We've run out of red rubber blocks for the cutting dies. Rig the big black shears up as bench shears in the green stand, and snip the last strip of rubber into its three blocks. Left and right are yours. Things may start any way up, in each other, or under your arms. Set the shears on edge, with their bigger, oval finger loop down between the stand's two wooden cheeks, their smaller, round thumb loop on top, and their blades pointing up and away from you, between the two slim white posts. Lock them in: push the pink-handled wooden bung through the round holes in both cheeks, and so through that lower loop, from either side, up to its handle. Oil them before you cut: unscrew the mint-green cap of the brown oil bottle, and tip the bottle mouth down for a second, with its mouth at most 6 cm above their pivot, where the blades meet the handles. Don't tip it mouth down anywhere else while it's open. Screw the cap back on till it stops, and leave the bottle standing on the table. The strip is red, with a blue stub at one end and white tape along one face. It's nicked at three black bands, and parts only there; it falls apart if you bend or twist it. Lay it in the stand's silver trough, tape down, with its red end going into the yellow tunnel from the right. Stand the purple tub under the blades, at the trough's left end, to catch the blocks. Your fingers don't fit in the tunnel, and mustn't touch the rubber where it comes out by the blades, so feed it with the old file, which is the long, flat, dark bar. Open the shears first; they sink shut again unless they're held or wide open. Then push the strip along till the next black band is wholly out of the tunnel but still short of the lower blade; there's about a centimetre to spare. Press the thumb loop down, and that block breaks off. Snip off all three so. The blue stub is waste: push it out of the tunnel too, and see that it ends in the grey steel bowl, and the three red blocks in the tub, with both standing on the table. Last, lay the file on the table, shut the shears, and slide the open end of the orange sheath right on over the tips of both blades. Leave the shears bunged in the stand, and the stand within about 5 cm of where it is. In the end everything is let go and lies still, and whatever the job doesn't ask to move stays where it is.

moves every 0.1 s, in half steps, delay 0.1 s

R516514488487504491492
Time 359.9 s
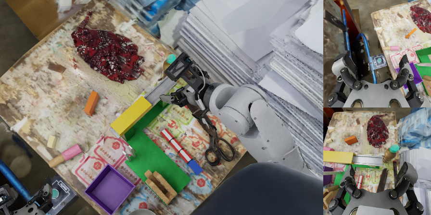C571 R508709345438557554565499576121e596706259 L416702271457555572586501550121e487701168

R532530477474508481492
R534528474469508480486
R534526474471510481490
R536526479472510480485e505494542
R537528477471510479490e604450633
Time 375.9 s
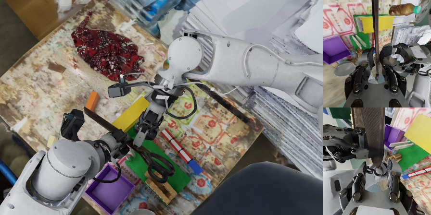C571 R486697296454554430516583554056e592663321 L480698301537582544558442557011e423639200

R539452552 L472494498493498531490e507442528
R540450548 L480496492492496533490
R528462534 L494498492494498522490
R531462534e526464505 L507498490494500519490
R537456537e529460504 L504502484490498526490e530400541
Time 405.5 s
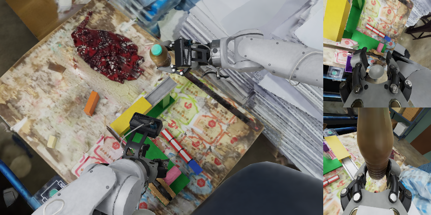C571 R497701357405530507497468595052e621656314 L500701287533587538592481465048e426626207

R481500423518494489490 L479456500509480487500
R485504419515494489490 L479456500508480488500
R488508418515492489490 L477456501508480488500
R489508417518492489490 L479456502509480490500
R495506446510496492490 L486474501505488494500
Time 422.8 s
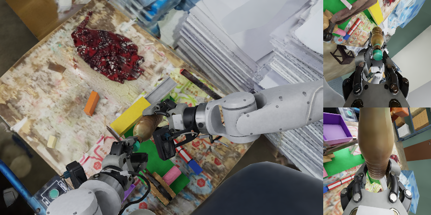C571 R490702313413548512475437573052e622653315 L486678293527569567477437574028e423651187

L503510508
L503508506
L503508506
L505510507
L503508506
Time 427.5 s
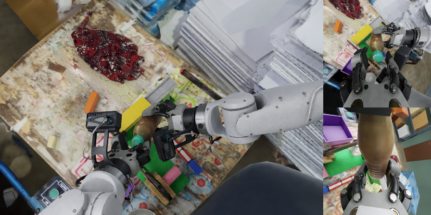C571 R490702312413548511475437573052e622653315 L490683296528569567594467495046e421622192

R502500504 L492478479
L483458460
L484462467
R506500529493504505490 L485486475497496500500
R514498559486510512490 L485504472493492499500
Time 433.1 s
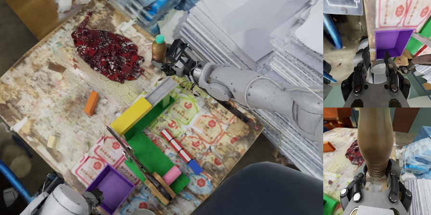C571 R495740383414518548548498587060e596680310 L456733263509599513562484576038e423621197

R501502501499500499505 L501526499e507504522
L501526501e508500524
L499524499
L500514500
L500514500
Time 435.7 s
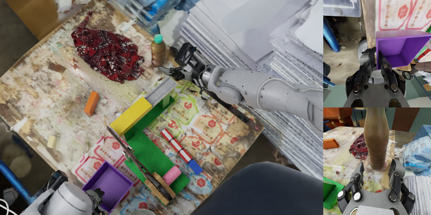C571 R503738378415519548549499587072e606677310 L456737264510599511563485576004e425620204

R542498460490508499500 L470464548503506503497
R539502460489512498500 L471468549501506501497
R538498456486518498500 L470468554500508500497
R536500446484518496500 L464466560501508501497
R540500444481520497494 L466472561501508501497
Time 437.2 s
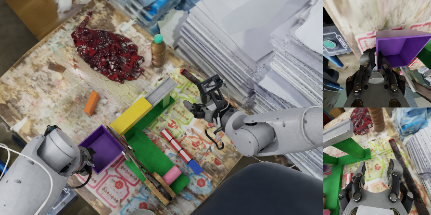C571 R525738343440550563579525556063e630665302 L448739292511599510572486568004e435626223

R494494435469506493495 L519524515
R489494435466504493495 L510524507
R480492439466500493495 L503514503
R475490442466498493500 L501506501
R471488443466498493500
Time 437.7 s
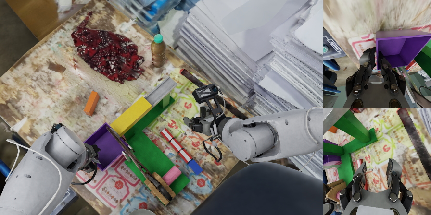C571 R524739326448573545584533544057e630664303 L450743295511599510572485568004e437630226

R466488442467498494500
R466488445467496494495
R469490445469494493495
R475490453473494491494
R478492456475494488500
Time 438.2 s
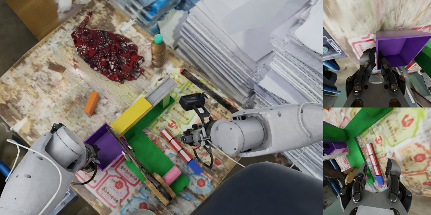C571 R518739310454587518585538536052e625667306 L451743295511599510572485568004e437630226

R485494460480490487495
R492494468485486484500
R499496472489484482500e442436561
R502494480496482480500
R509494487500478479495
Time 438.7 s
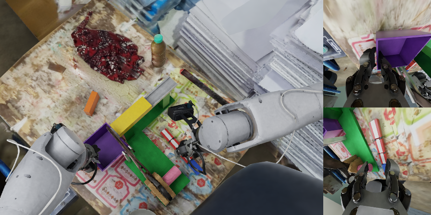C571 R517738298466594496587533538047e613658317 L451743295511599510572485568004e437630226

R515496487505474477500
R518496492507474477495
R518496495509478481500
R514498499509482484500
R508500500505488491500e461460510
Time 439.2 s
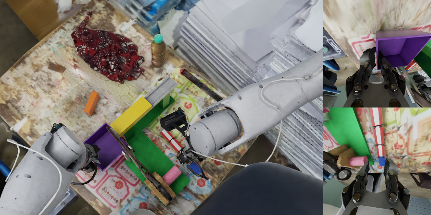C571 R520737294483598493583518553041e599644325 L451743295511599510572485568004e437630226

R507500501505490491500
R511500500505488488500
R513500495504486487500
R513502498505486488500e453458503
R510502501505490491500e456458501
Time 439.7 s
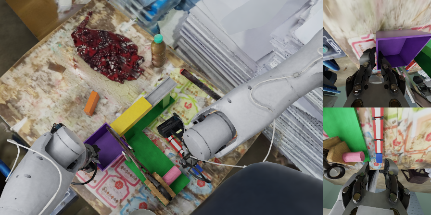C571 R524737292494600495577508563041e590636327 L451743295511599510572485568004e437630226

R504500504504494496500
R500500506
R500502503
R500502503
R500502503
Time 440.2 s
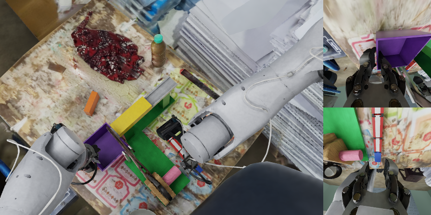C571 R524737292497600496575505566041e585631327 L451743295511599510572485568004e437630226

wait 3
R500520500501500499495 L500500500500500500522
R500536500503500497495 L500500500500500500522
R503530497 L500500500500500500517
R501526496e467488497
R499526499e462482497
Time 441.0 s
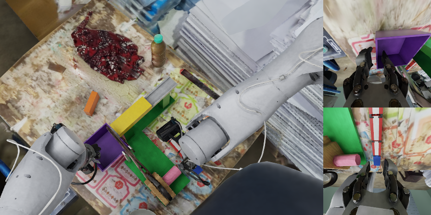C571 R524742292498600497575504566037e582634327 L451743295511599510572485568023e437630226

R502522504
R499512501
R500512497e473486497
R500514497e467480494
R502514504
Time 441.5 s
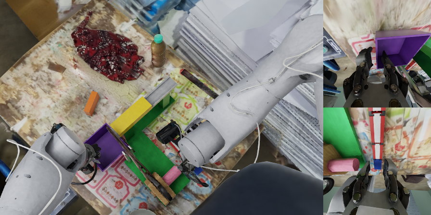C571 R524747291498600497575504566037e575631327 L451743295511599510572485568023e437630226

R499514504
R500514500e474492495
R500510497e471484493
R500504503501498499464
R497500503501500501464
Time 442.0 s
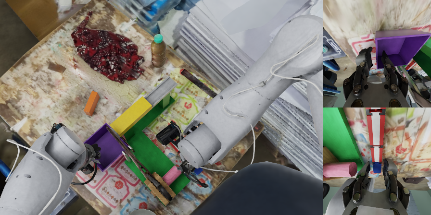C571 R524750291498600497575503566037e570629325 L451743295511599510572485568023e437630226

R500500500500500500476
R500500500500500500478
R501500499500500500478
R501500499500500500478
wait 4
R507472504 L497466497
R512442508500498500490 L495434493
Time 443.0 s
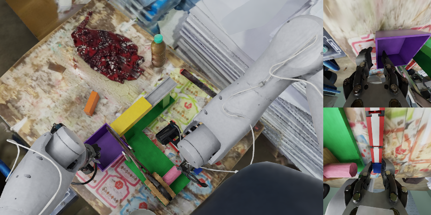C571 R524749292498600497575503566024e570627325 L451743294511599510572485568023e437629225

R506418514497488500490 L495420490507506501500
R501410517496478502490e523404481 L502426486514512502500
R494412522496476502490e520406475 L508444480517516502500e466466442
R495418523499474501490 L512456481520520502500e468478441
R494434519497480503490 L512472484517516499500
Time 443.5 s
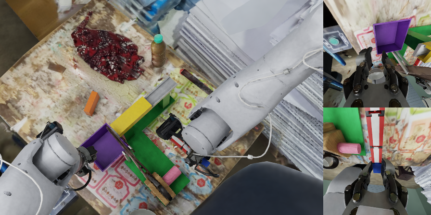C571 R527731293500600492564506576024e576610322 L451727291510598518578480559023e431619215

R495434517496480502490 L512476484516518501500
R495430517496478502490 L509476481519520503500
R494436519499482501490 L508480480516516504500
R497436521500480503490 L508482480517518502500
R498430523499474501490e540472483 L510480480520524502500
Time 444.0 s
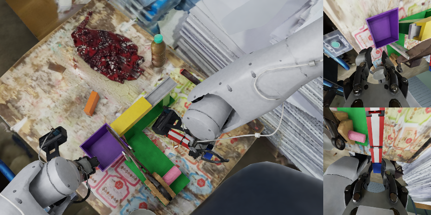C571 R527715296502599488549510587024e582597317 L454721287513594532587474542023e426615205

R495448520500482503490e534484490 L506486481513516504500
R491454524502480507490 L506484481514518505500
R501450531503472506490 L510480480521526503500
R506452546507470507490 L507480474523528502500e485502440
R509462552509470508490 L507484474523528505500
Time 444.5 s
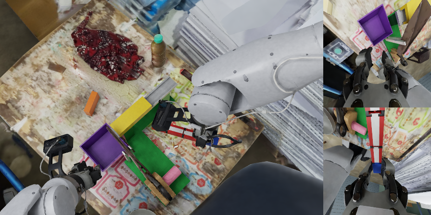C571 R528703301503599488527510596024e589592313 L457716283519588544594471518023e424613195

R514474553509470508490 L508484480523526505500
R515480557510470509490 L510486480521528503500
R518490560515470511490e555516499 L506486481523528505500
R521496563516470512490e559522500 L505488483523526505500
R521502557513470512490 L504490484523526505500
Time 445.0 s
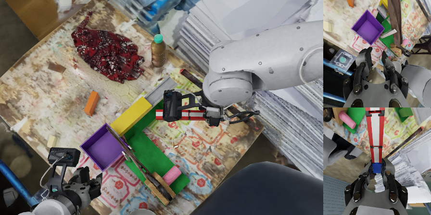C571 R532698315498600499498501600024e600592311 L460712278528578556596474487023e422614183

R521504560516470512490 L505490486523528505500e495520461
R517506556519472512490 L504492487521528503500e496522463
R514508550519476515490 L502494489523528502500
R506508546522478515490e554536498 L500494492524526503500
R505508542522480515490e551538498 L500496489523526505500
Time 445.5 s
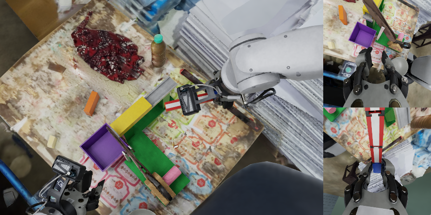C571 R536700330486598514473482595024e612597310 L462709275542566562589483457023e421617176

R497510536523482516490 L500496489521528503500
R496510534525484514490 L498498490521526503500
R491510530526486516490 L498498490523526505500
R489510530526488516490 L502496489523528505500
R487512526528488517490 L497498494513516504500
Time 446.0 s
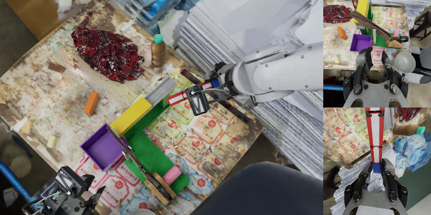C571 R535702340470589533462457582024e622605309 L463708272556555562575498434023e420620174

R486512525528490517490e521536503 L496502499
R484514518528492517490e515536508 Le498508493
R481514518528492517490 Le498508493
R481518512528492517490
R479518514529494519490
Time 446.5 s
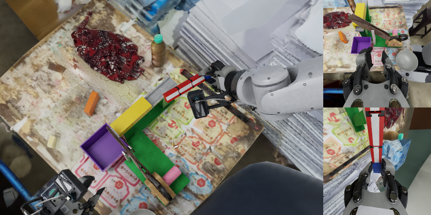C571 R530704347453571553465430563024e624612311 L463708271558553561572501431023e420622173

R481522509529496519490
R478520512529496519490
R477522514530496517490
R475520515530496517490
R474522511530494517490
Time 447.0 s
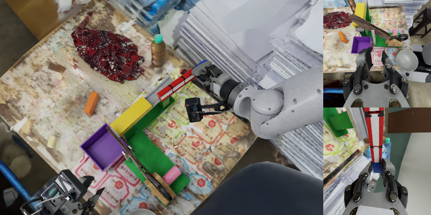C571 R525706351440543567478410538024e617621318 L463708271558553561572501431023e420622173

R472520513532494516490
R482518505517496508490e491556510
R482516502515496508490e507560501
R486504515519500515490
R485510513519498512490
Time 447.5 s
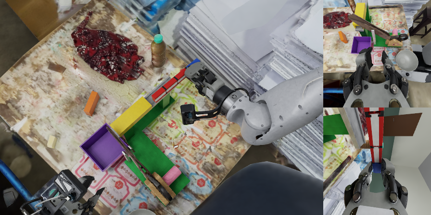C571 R520709354434521572488402517024e608633323 L463708271558553561572501431023e420622173

R486508503510496507490e501540499
R487504505510498507490e514542494
R492500512513500509490
R491504513513500509490
R486504509516498509490e496544496
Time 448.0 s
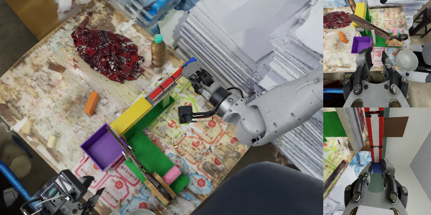C571 R517711356432508572495400506024e606642324 L463708271558553561572501431023e420622173

R486502506513498509490e505546491
R496504507504502504490
R500500506
R499494504
R499494504
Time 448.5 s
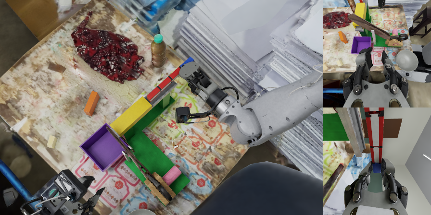C571 R515712356431500572499400499024e606648323 L463708271558553561572501431023e420622173

R497494503
R497494503
R497496503
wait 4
R500510500
R503518500
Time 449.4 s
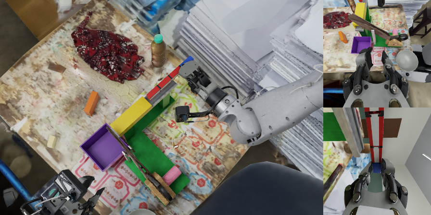C571 R515711357431500572499400499024e606649323 L463708271558553561572501431023e420622173

R501514499e514522491
R500512497e519524488
R504512501
R504516501
R500514500
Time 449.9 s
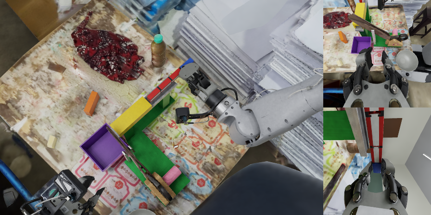C571 R515714357431500572499400499024e607652322 L463708271558553561572501431023e420622173

R497514497e509522490
R497512497e515524487
R506510500
R506506500
hold
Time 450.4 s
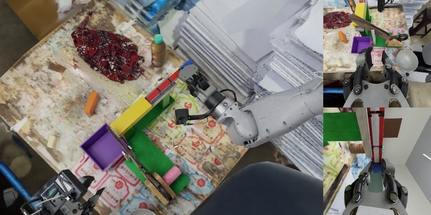C571 R515717357431500572499400499024e608656320 L463708271558553561572501431023e420622173

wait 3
R501502499500500500520
R500502500500500500520
R500502500500500500517
hold
hold
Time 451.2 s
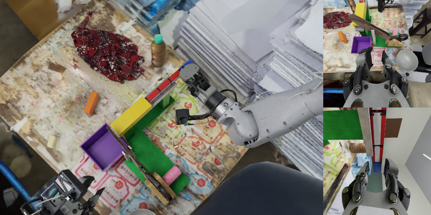C571 R515717357431500572499400499042e609656320 L463708271558553561572501431023e420622173

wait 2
R513496477497500497500
R529494453494500495500
R514490443487498485500
R493486445479498478500e545476487
R472470445476496478500e536474490
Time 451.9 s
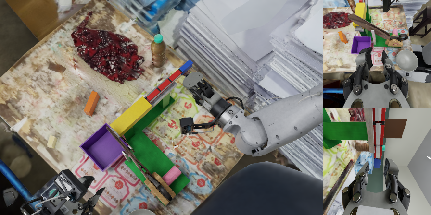C571 R518717350431507572493400503042e613654319 L463708271558553561572501431023e420622173

R467464448475498477500
R464460453475496477500
R461456459475494480500
R466458475475492480500
R470458486477490481500
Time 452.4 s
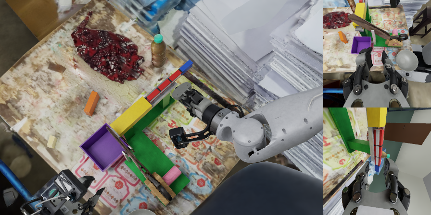C571 R512713337435540564469409526042e618647318 L463708271558553561572501431023e420622173

R476456505478490483500
R481458515475488483500
R487458532477488484500
R491460546478488485500
R495462558475488486500
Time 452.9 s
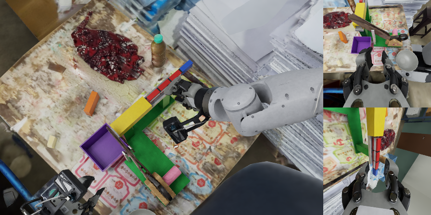C571 R507707336440569541447428543042e620639318 L463708271558553561572501431023e420622173

R499462564475486486500
R502462572477486487500
R502466569475488486500
R503474565477490484500
R503478559477492484500e450488522
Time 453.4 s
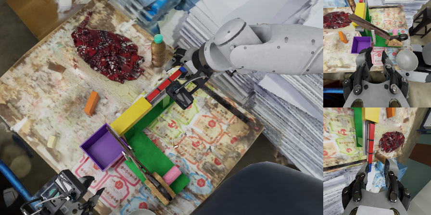C571 R509701349449585514430449550042e616634320 L463708271558553561572501431023e420622173

R505486548478496483500
R505494539478498483500
R510506525479502478500
R521508527486508471500e407386501
R521514516492512471496
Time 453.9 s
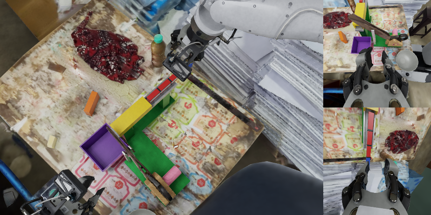C571 R510701356460592495423470557042e603624324 L463708271558553561572501431023e420622173

R520520508496512475500
R518524495495510479500
R515518495494508483500e450468492
R513514498497506486500e454470491
R511512500498506487500
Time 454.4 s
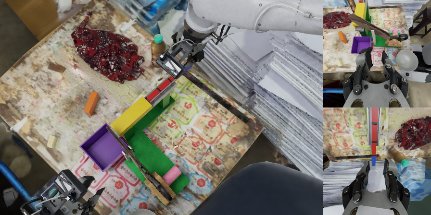C571 R515706357479597490426491566039e587610323 L463708271558553561572501431023e420622173

R510512498497506489500
R510512498497506489500
R511514497497506489500
R508508497500504492500
R506502500
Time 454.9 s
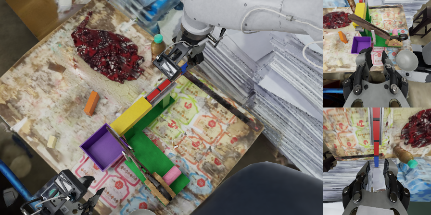C571 R516709356486598488429499570039e579607322 L463708271558553561572501431023e420622173

hold
hold
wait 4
R499516499
R497528497
R497534494
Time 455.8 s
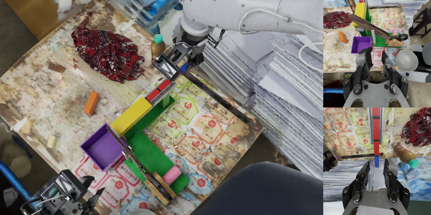C571 R517709356487599489429499571039e578607321 L463708271558553561572501431023e420622173

R494524497
R494518497e476496494
R493514499e474492493
R501514501
R499514501
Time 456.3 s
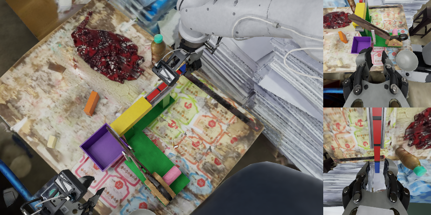C571 R516715355487598488429500571039e574608321 L463708271558553561572501431023e420622173

R499516499
R499516499
R497510500e478494494
R499506501500502500462e480492492
R502500504501500499462
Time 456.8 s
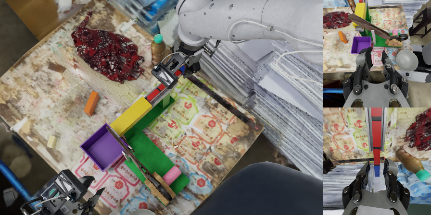C571 R515719354487598488430500571032e571609321 L463708271558553561572501431023e420622173

R502498504501500501475
R500498503501500501486
R500500500500500500486
R500500500500500500486
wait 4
R500476500
R500450500503500503490
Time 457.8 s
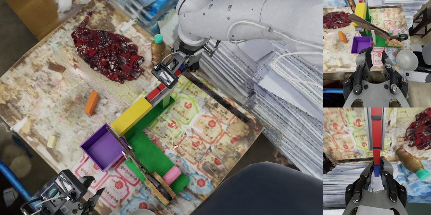C571 R515718355487599489430499571015e571607320 L463708271558553561572501431023e420622173

R497456503515500514490
R499478504524500522490
R507492495524500524490
R505494494525500526490
R504496493525500526490
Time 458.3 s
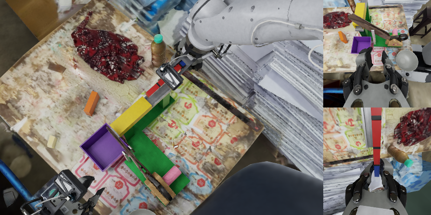C571 R514712356475597503431480569015e580600318 L463708271558553561572501431023e420622173

R502498491524500527490
R503498494524500527490
R505500494525500526490
R504500493527500527490
R504502493525500529490
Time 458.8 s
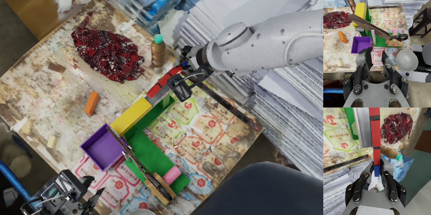C571 R514711357452584526440447560015e594600318 L463708271558553561572501431023e420622173

R504504493524500527490
R507508493525500526490
R507510490525500526490
R507512490524502524490e515548516
R507514493524500524490e508554518
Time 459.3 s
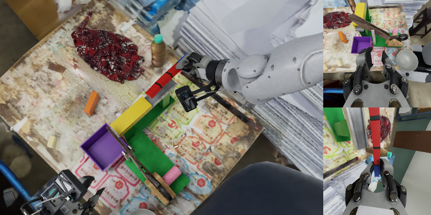C571 R514709357432557546459418540015e601608320 L463708271558553561572501431023e420622173

R504514493524500527490
R503514494525500526490
R501516493525500526490
R498514493525498526490e501584514
R498516493525498523490e543608504
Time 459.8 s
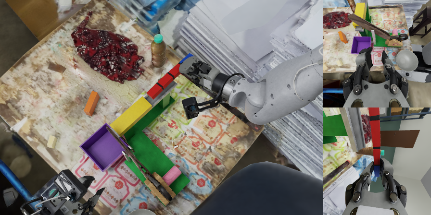C571 R514710356421525556481403517015e599623324 L463708271558553561572501431023e420622173

R509512502525504529490
R512512505525506529490
R512514505512504516490
R510512504502504504490e522532488
R502500504
